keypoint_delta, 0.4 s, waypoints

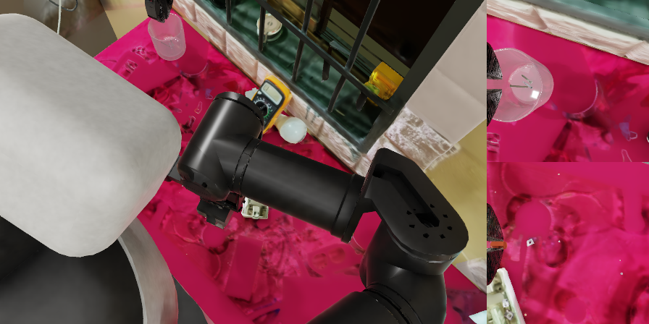R -38 855 197, 1 100 0, 43 0 90, 5. L -188 813 664, 0 100 0, -48 0 -88, 8. Camera 939, 0 94 35, 100 0 0

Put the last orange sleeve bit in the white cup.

R618493460502501504499501494 L545515347498499481501499524
